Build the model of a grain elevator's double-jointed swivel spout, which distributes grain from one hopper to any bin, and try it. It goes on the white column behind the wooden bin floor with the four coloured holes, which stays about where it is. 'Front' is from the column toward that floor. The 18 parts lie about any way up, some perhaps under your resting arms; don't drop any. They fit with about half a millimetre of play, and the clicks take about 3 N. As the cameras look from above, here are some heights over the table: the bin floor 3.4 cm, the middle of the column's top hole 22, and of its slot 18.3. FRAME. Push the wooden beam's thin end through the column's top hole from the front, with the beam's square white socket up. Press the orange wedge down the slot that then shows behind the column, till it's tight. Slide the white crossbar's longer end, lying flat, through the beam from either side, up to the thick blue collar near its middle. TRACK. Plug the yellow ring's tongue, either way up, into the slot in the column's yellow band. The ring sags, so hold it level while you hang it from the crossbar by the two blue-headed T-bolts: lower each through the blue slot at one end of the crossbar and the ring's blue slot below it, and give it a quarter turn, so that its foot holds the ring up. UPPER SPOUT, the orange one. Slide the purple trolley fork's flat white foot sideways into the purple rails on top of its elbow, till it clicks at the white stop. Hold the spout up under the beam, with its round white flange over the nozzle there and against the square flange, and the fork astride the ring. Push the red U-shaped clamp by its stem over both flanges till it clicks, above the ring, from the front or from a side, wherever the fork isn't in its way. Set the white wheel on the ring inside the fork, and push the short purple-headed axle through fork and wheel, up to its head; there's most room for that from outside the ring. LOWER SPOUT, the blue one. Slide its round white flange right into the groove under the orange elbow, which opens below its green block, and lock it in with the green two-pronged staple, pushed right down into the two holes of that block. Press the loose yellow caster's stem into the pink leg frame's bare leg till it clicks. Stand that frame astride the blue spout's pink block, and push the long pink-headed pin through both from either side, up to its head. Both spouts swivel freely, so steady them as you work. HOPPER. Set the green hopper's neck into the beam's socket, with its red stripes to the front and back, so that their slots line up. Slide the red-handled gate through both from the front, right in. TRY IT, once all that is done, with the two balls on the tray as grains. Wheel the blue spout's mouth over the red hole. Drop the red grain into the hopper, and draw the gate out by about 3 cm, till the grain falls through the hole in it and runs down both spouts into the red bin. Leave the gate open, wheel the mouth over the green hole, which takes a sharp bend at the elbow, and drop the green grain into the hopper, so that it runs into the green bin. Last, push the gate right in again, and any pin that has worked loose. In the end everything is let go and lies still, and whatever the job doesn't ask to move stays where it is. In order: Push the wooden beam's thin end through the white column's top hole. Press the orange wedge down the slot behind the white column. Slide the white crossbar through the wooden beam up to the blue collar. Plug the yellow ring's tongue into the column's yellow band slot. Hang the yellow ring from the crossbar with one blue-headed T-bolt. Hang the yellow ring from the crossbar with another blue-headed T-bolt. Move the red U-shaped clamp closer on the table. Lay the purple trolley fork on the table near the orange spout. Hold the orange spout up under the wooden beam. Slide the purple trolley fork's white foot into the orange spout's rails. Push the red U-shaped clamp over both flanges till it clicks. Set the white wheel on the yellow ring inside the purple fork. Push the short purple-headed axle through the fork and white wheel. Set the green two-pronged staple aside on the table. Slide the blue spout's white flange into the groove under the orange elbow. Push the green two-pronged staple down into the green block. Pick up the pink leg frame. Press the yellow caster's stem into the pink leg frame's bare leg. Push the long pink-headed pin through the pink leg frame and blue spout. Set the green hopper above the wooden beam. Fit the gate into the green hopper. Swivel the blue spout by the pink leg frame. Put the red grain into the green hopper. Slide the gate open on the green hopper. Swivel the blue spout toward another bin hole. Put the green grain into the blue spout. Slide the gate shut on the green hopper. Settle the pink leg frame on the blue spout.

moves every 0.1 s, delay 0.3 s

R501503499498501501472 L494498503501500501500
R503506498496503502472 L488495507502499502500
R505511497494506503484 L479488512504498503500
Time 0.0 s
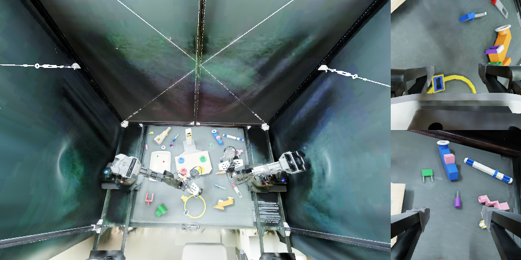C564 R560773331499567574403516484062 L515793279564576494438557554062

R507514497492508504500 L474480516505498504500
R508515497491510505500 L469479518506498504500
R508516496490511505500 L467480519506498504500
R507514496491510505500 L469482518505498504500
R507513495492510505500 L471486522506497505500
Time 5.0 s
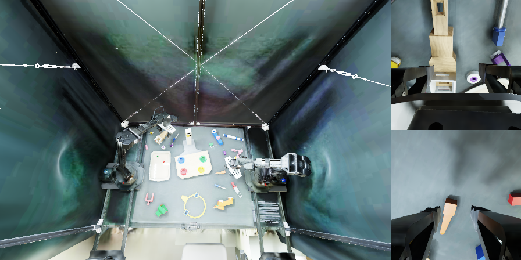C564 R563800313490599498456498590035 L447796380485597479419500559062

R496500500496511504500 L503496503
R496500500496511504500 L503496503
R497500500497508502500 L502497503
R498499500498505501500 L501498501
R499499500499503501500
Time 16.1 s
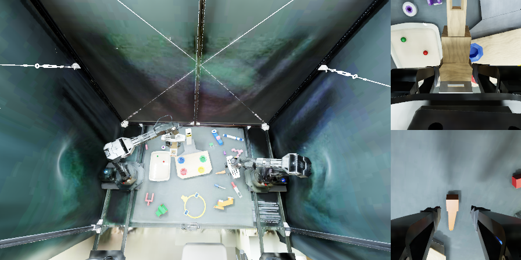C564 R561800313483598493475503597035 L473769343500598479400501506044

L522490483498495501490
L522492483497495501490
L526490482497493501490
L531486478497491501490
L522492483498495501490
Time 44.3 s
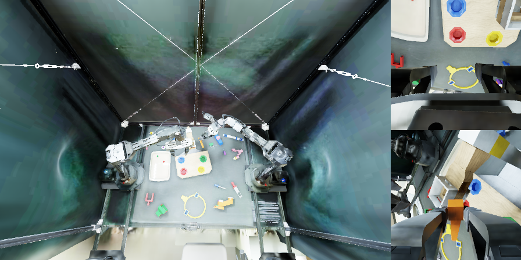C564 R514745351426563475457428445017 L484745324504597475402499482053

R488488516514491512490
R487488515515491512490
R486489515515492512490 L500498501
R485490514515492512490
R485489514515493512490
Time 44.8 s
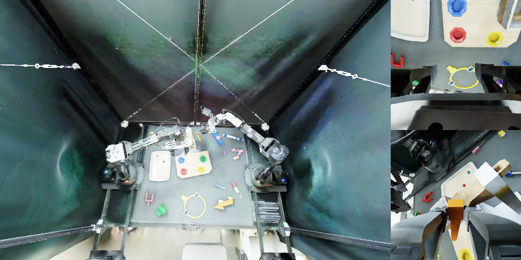C564 R509740359419554477482439423017 L484745324503597475402499482053

R486489514515494512490
R486489513516494512490
R486490514516494512490
R486490514516495512490
R486490514516495512490
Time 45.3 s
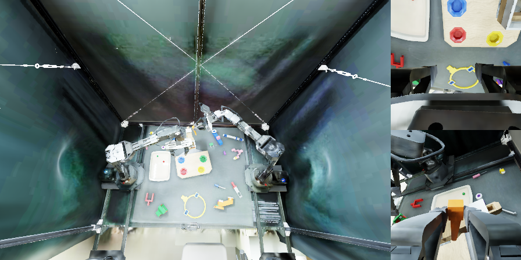C564 R503736366412544479502461408017 L484745324504597475402499482053

R487490514516496512490
R492493510510498508490
R494498508508499506490
R494500507508498506490
R495502506505499504490
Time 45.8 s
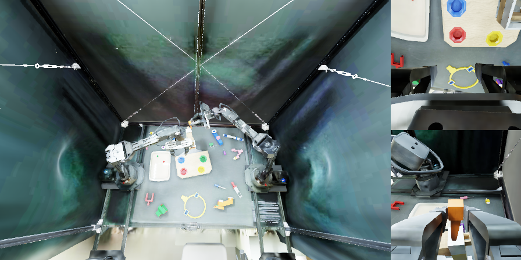C564 R497733374407532483515491402017 L484744324504597475402499482053

R497504503
R499506501
R499507499
R500510498499500500490
R500511498
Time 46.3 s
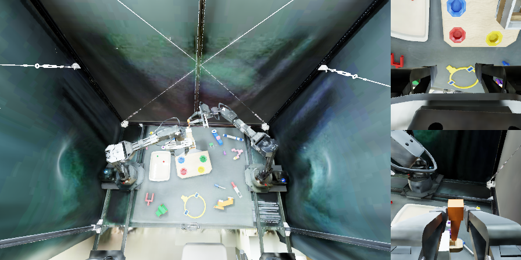C564 R495733376405528484517501401017 L484744324504597475402499482053

R501513498
R500512498497499499490
R500511497496499499490
R501508497496500499490
R501506497497500499490
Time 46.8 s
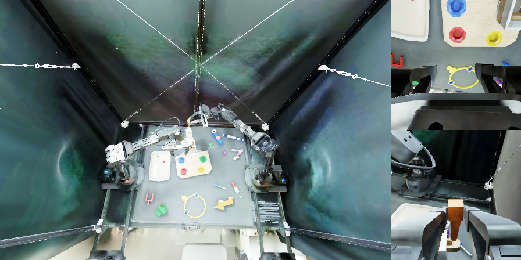C564 R495735377405527485517504401017 L484744324504597475402499482053

R501506497
R501505497
R501503497
R501502498
hold
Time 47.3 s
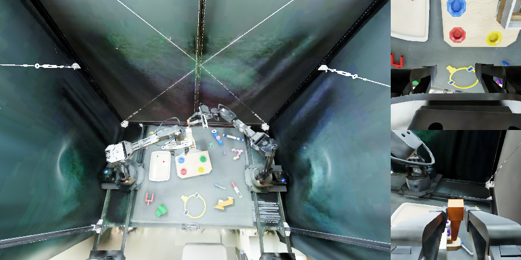C564 R495736377405528485517502401017 L484744324504597475402499482053

hold
hold
hold
hold
hold
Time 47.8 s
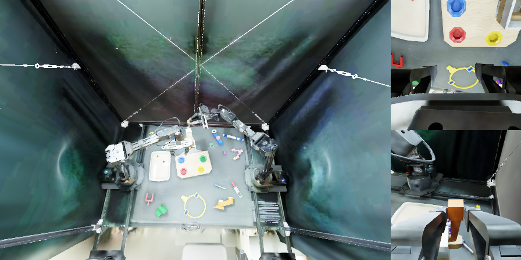C564 R495737376405528484517501401017 L484744324504597475402499482053

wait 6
R498500498499499502490
R496499496498499503490
R496501496498499503490
R497502497
R498503498
R498503498
R498503499
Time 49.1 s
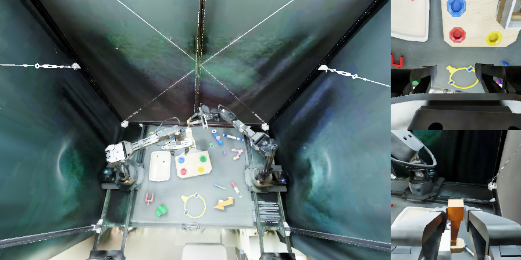C564 R495736376404525483517499401017 L484744324504597475402499482053

R498503498
R498503499
R499503500
hold
hold
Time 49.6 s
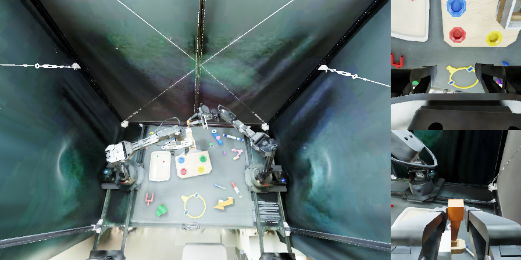C564 R494736375404524483517499401017 L484744324504597475402499482053

hold
R499500500
R499499501500500501490
R499502500
R499503500
R499503500
R500505500
R500506500
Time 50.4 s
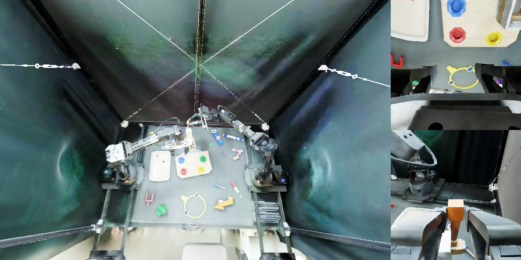C564 R494737375404524483518499402017 L484744324504597475402499482053

R500506500
R500504500
R500505500
R500505500
R500504500
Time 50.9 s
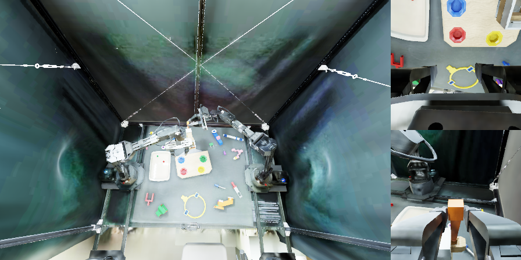C564 R494739375404523482518499402017 L484744324504597475402499482053

R500504500
R500504501
R500505501
R500504500
R500503499
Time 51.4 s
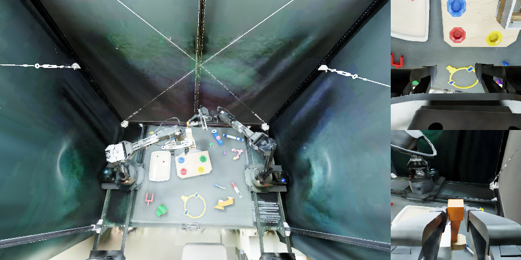C564 R494741375404523482518499402017 L484744324504597475402499482053

R500504500
R500505500
R500506501
R500504500
R501505501
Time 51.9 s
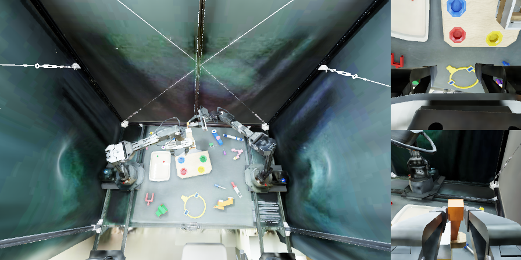C564 R494742375404523482518499402017 L484744324504597475402499482053

R500504500
R501504501
R500505500
R501505501
R501507501
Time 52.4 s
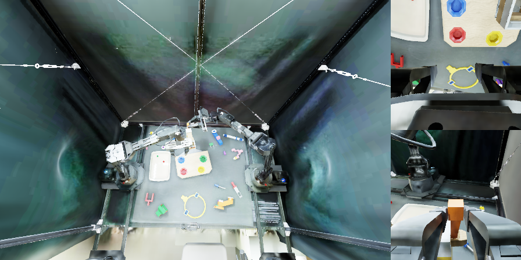C564 R494744375404523482518499402017 L484744324504597475402499482053

R501507501
R500507501
R500505501
R500505501
R501506501
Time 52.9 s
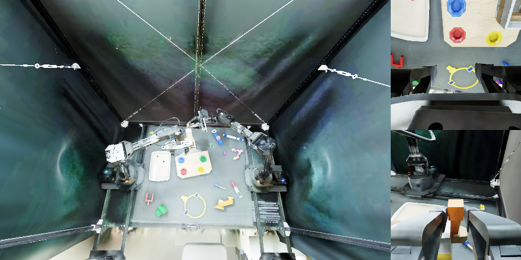C564 R494746375404523482518499402017 L484744324504597475402499482053

R501506501
R500507501
R500507501
R501507501
R501508501
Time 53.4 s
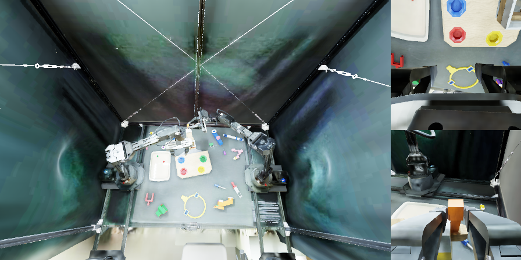C564 R494747375404523482518499402017 L484744324504597475402499482053

R501509501
R501510501
R501511501
R500512501
R501514501
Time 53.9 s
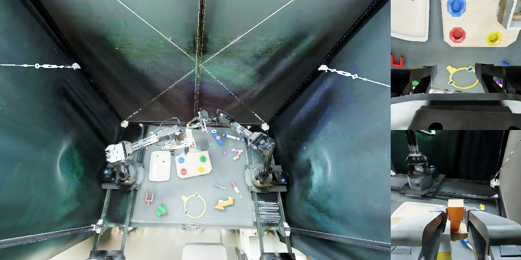C564 R494748375404522482518499402017 L484744324504597475402499482053

R500516501
R500515501
R500517501499501497490
R500519501499501497490
R500518501499501497490
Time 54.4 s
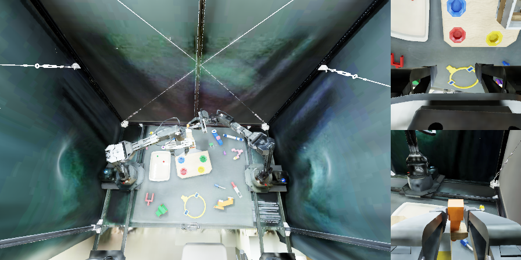C564 R494748375404521482518500402017 L484744324504597475402499482053

R500500500500500500490
hold
R500503500
R500503500
R501502500500500499514
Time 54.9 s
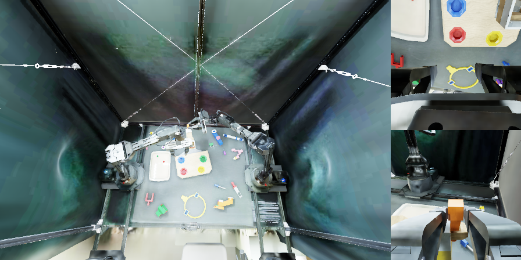C564 R494749375403520483517500402017 L484744324504597475402499482053

R501502501500500499510
R502501501500500499507
R501497500
R501496500
R501497500
R500495499
R500496499
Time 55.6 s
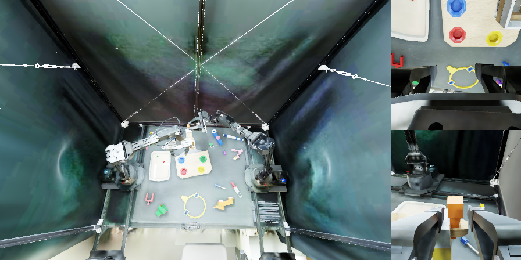C564 R494750375404521483518500402026 L484744324504597475402499482053

R501497500
R501496500
R500497499
R500497500
R500496500
R500498500
R500497500
R500497500
hold
hold
R500498500
R500498499
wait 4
R507498502500500500506
R513497503500500500506
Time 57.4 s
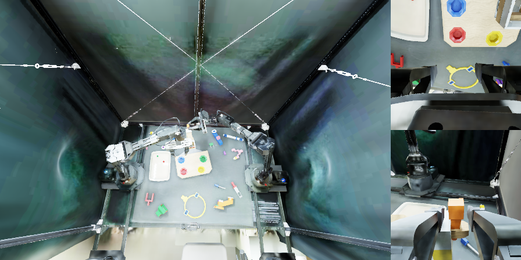C564 R494749375404521483518499402026 L484744324504597475402499482053

R524504508500501497500
R532511513500503494500
R535521515500504490500
R534528514499505488500
R528528512499504488500
R528529511499504487500
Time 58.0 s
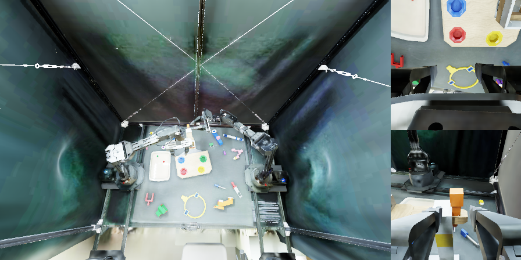C564 R502750376404524483517499401031 L484744324504597475402499482053

R530531512499504486500
R532533512499505486500
R523524509499504490500
R525524509499504490500
R529526508499504488500
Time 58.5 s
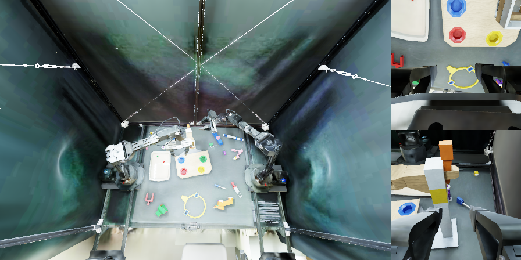C564 R514760381410541488511496401031 L484744324504597475402499482053

R534530510499505487500
R526522509499505490500
R527522508499505490500
R531525507499504489500
R536529507499505487500
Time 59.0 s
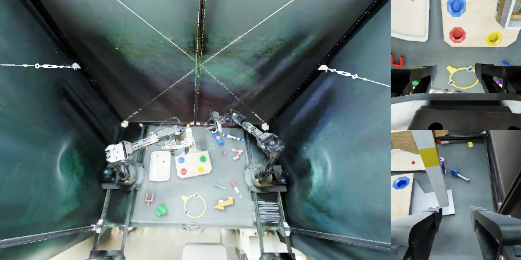C564 R526769384417555493505494400031 L484744324504597475402499482053

R527522506499504490500
R528521505499504490500
R532524504498505489500
R539527506498506487500
R529521505499504491500
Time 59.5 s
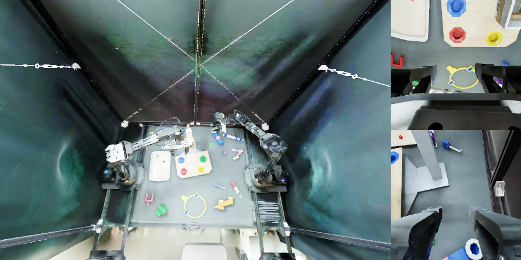C564 R538776386426567497498493400031 L484744324504597475402499482053

R530520504499504491500
R534522502499505489500
R541526503499506487500
R530519503499504491500
R530518501499504491500
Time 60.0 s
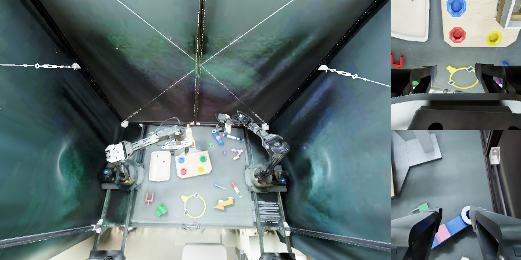C564 R549782387436576500491493401031 L484744324504597475402499482053

R535521500498504489500
R542523500498505487500
R532517500499504490500
R532517500499504491500
R535519497499504489500
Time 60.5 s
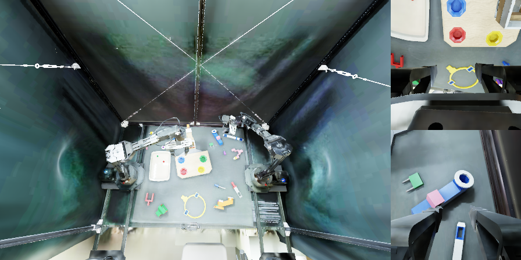C564 R563788388448585504484495401031 L484744324504597475402499482053

R543521497499505487500
R531516498499504491500
R530515497499503491500
R531515496499503491500
R533516496499504491500
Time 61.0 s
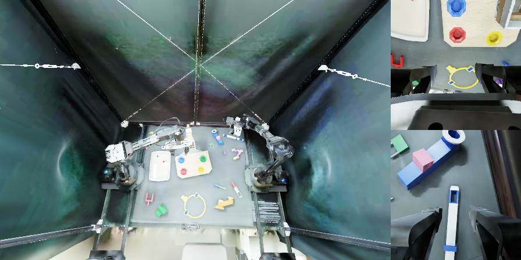C564 R577793387461592507478498403031 L484744324504597475402499482053

R529515496498504492500
R524513496498502493500
R520512496498502494500
R517510497499502495500
R515510497499501496500
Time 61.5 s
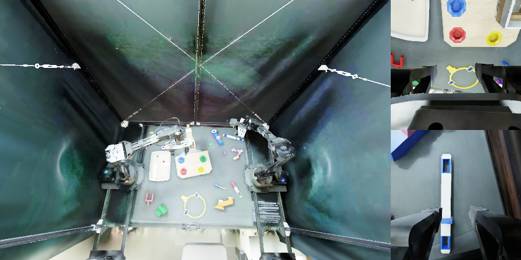C564 R588796386472596508473500404031 L484744324504597475402499482053

R513509497499501496500
R512509496498501496500
R511509497498501497500
R512510496498501497500
R512510496498501497500
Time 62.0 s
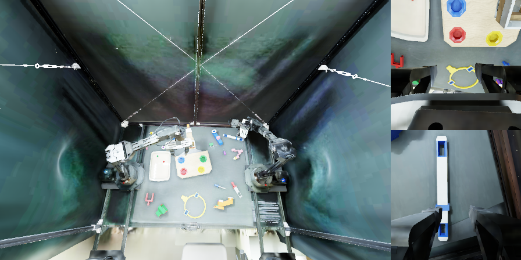C564 R593797386477597509471502404031 L484744324504597475402499482053

R509508497498501498500
R506508497
R505508497
R504507498
R505508498
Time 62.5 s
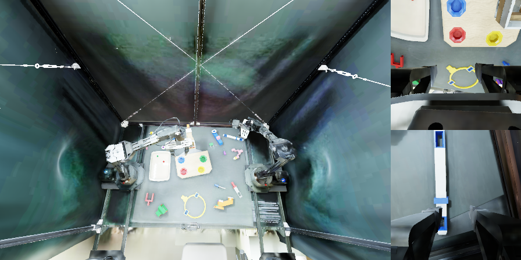C564 R595798385479597509471502404031 L484744324504597475402499482053

R503507498
R502507498
R501504499
R500502500
hold
hold
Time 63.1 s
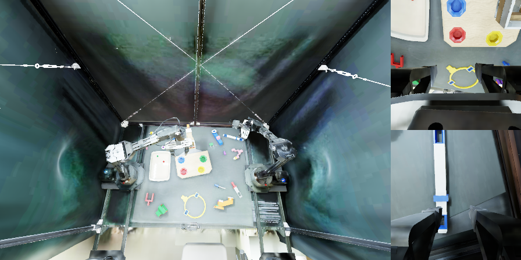C564 R596799385480598508470502405031 L484744324504597475402499482053

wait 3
R501502496
R503505492
R504509489
R503510488
R503507490
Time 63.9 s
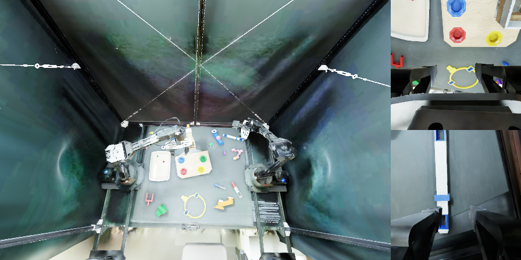C564 R597800384480598507470501405031 L484744324504597475402499482053

R501506495502500501500
R499507498
R498507499
R498507499
R499507498
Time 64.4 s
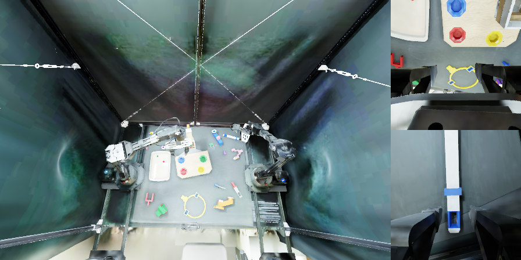C564 R598806379480598507469501405031 L484744324504597475402499482053

R498506499
R497506500
R497507499
R497506498
R497503499
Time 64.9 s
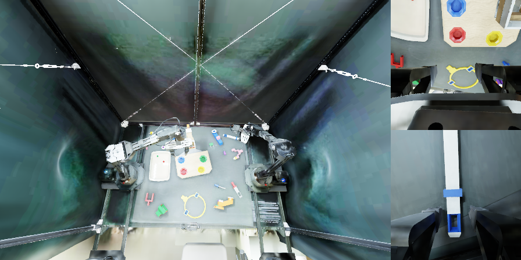C564 R598808379480598508468501405031 L484744324504597475402499482053

R497501499
R497501499
R497500499
R497501499
R498500499
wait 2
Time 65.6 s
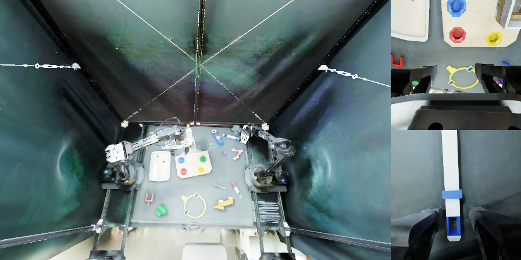C564 R598810379480598508468501405031 L484744324504597475402499482053

hold
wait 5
R500499501501500500468
R500499501501500500468
R500499501501500500482
R500499500500500500485
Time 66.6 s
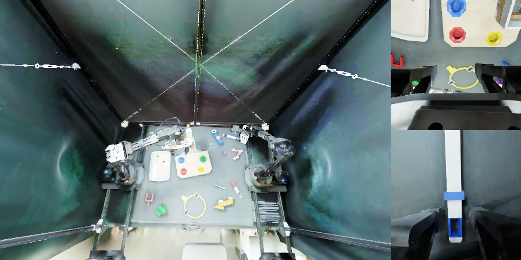C564 R598810379480598508469501405025 L484744324504597475402499482053

R500499500500500500485
R500499500500500500485
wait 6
R500494500
R500487500
R496476502
R491468504501499500490
R477463508502495501490
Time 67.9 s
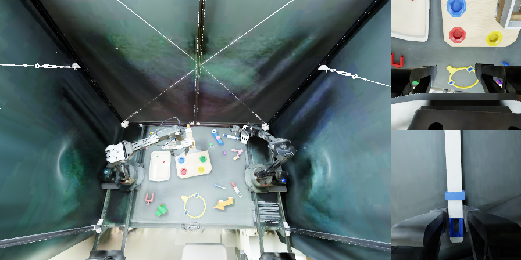C564 R598809379480598508470501405016 L484744324504597475402499482053

R466462508501492502490
R455461506501489502490
R450460503501488502490
R447459498501488502490
R447458495501488502490
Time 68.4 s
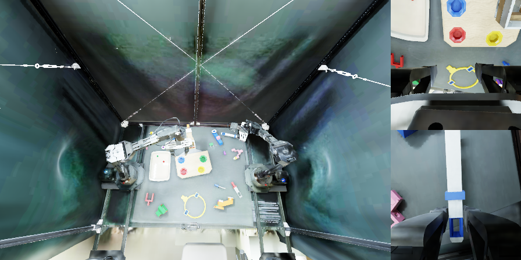C564 R590796379479598505476500403016 L484744324504597475402499482053

R448458491502488502490
R450458488502488502490
R452456483502489502490
R453455481502489502490
R455455476502489502490
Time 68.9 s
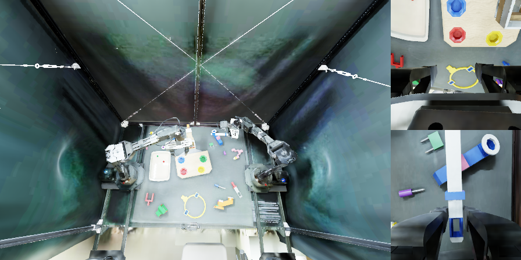C564 R568781375477597500495499400016 L484744324504597475402499482053

R457455473501489501490
R466464479502492501490
R475474486502495502490
R481482492501497502490
R485486497
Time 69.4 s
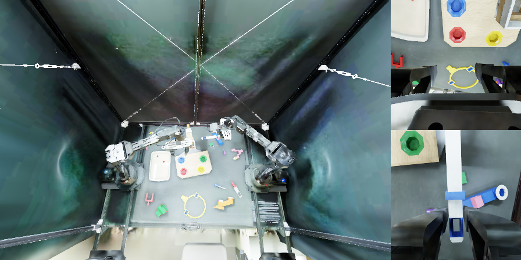C564 R550764364477597496513499401016 L484744324504597475402499482053

R487489497
R487494499
R488496500
R488497502
R489497502
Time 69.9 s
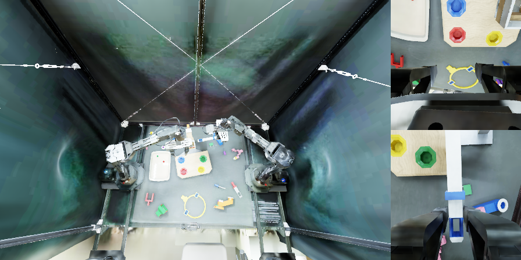C564 R543758360476597495517500401016 L484744324504597475402499482053

R489496502
R489496502
R491497502
R493498503
R495497504
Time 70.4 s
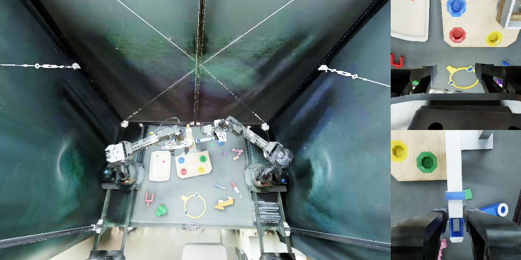C564 R540758359477597495517499401016 L484744324504597475402499482053

R496497503
R495497503
R496497504
R497498502
R497499501
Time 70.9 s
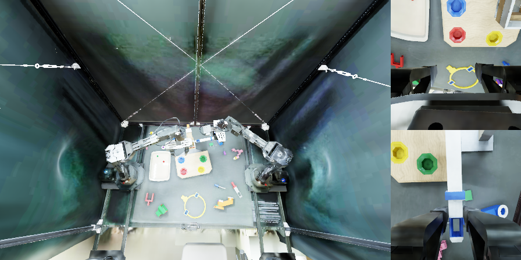C564 R539758359476597495517500401016 L484744324504597475402499482053

R498499501
hold
hold
hold
hold
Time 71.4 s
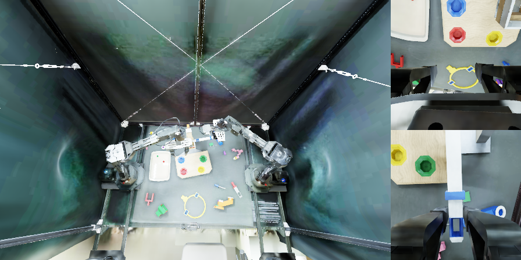C564 R538757360476597496516500401016 L484744324504597475402499482053

R500499499501500500490
R501498498
R501499497
R502498499
R501498499
R500498499
R499498499
R497498499
R497499499
R497499499
